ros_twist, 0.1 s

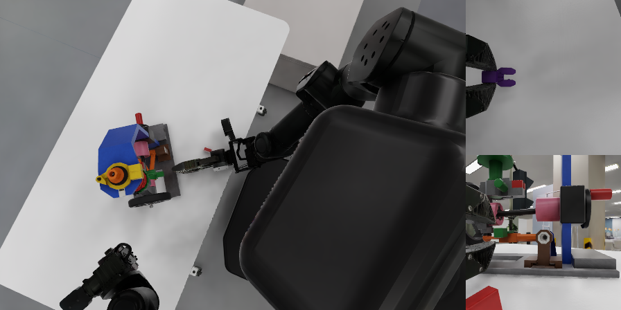R 369 -21 60, 82 57 0, 0 1 -100, 25. L 394 270 65, 16 9 -98, 89 -45 10, 16. Camera 161 16 958, 7 -16 -98, -93 -38 0

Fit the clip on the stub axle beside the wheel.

right_twist: {linear: {x: 0.000, y: 0.000, z: 0.000}, angular: {x: 0.00, y: 0.00, z: 0.00}}
right_gripper: {position: 0.025}
left_twist: {linear: {x: -0.020, y: -0.073, z: 0.084}, angular: {x: -0.60, y: -0.19, z: 0.16}}
left_gripper: {position: 0.000}
